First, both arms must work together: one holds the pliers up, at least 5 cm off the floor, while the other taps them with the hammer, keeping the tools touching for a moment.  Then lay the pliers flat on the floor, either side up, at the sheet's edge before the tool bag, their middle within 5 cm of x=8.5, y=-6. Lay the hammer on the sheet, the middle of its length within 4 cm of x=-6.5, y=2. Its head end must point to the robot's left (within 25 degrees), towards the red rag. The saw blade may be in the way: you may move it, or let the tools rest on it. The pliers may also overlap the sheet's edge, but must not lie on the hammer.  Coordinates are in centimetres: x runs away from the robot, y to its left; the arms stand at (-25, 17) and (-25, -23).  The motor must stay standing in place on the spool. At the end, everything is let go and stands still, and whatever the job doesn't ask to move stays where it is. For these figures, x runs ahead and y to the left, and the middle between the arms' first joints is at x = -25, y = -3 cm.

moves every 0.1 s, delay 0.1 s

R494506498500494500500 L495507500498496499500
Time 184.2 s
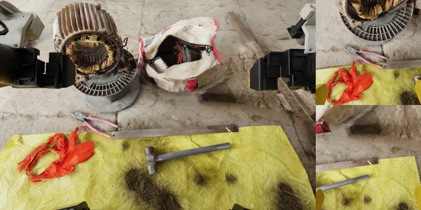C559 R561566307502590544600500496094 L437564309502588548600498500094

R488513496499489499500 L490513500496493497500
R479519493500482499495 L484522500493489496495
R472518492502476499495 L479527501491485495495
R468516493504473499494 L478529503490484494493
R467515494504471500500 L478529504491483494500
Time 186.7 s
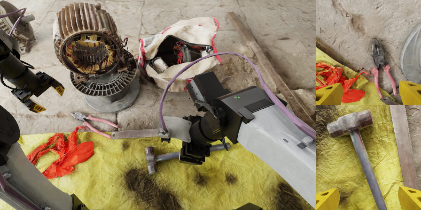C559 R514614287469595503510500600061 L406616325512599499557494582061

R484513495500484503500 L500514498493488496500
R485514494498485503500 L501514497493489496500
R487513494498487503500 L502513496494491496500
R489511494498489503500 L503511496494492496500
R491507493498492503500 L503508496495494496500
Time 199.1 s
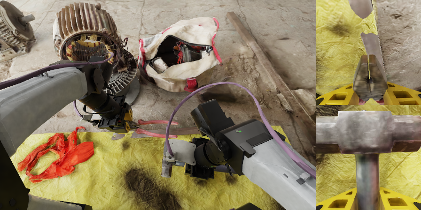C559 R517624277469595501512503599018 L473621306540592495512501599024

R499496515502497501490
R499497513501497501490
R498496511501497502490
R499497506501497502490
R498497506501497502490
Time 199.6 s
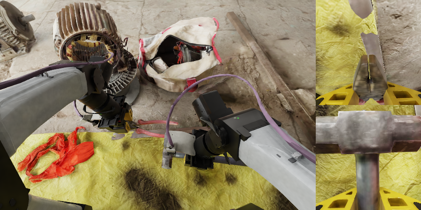C559 R518623282468595502511502599018 L473621306540592495512501599024

R498497506
R498497509
R498496508
R498496506 L499501497
R498496504 L499500496
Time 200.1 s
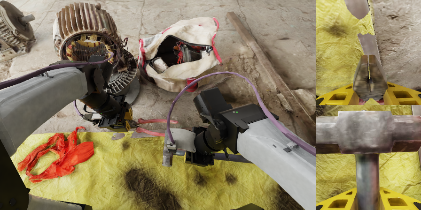C559 R518624284468595500509503600018 L473621307540592496511499599024

R498496504 L499500496
R497496504 L499500496
R497496504 L499500496
R497496504 L499500497
R497496504 L500500497
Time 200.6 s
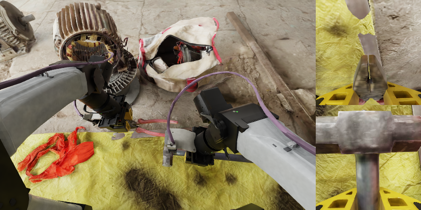C559 R518623284468595500508503600018 L473621307540592496511500599024

R497496504 L500500497
R498497504 L500500497
R498498504 L500500498
R498498504 L500500498
R499498504 L500500498
R499498504 L500500498
R499498504 L500500498
R499498504
R499499504
R499499504 L500501498
R499499503 L500501498
R499499503 L500501498
R499499503 L500501498
R499499503 L500501498
R499499503
R499499503
R498499489 L508501504499499499490
R496499475 L516502510499498499490
R496500471 L527505519499496498490
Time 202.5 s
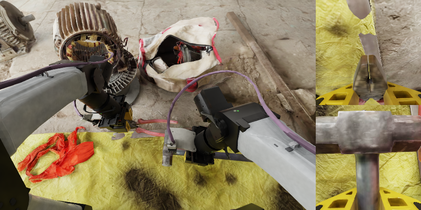C559 R517622284466594502508501600018 L473621307540592495511501599024

R500506467497501498490 L536508527501494498490
R506515465491501495490 L539507538504490497490
R510522464487500493490 L529501541508489496490
R512523465487499492490 L528505546511487495490
R513522468488499492490 L528512547511487494490
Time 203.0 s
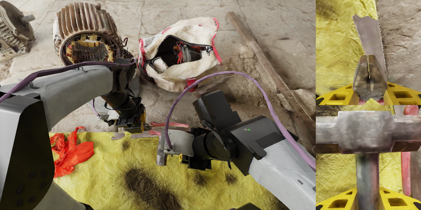C559 R514617283461591512510491599018 L484627308537592486511510599024

R513521469488499492490 L532518547511488494490
R513521470488499492490 L529514545511489494490
R513521470488498492490 L524510543512491493490
R513518473489498492490 L519507541513492493490
R512512479492499493490 L517507539512493493490
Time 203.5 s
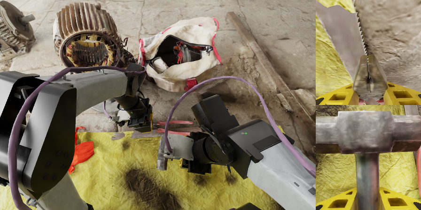C559 R514620279462592508510496599018 L490636312538592487505511599024

R509506487495499495490 L517507536512493494490
R506503493497500497490 L516506535512494494490
R504502496 L514504534512494495490
R502501498 L513506533512494495490
R501501499 L512507532512494496490
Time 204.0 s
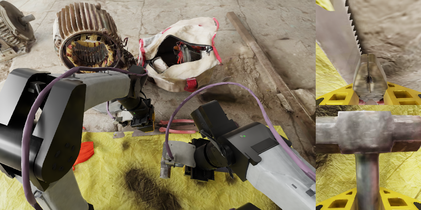C559 R516622275467594502509501600018 L492639314540591488504511599024

L511509531511494496490
L510511529511494497490
L509510528510494497490
L508508528510494498490
L507507527510494498490
